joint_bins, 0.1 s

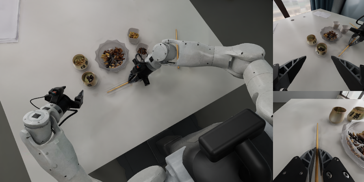R joints -41 -57 16 -84 28 23 40, 406 55 29, 3 70 -71, 100 -5 0, 5. L joints 85 -46 -102 -97 0 42 -70, 457 318 146, 52 -48 -71, -68 -73 0, 79. Camera 150 161 941, 21 -11 -97, -48 -88 0

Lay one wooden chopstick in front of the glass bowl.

127 126 127 132 128 126 128 0 128 128 128 128 128 128 128 255
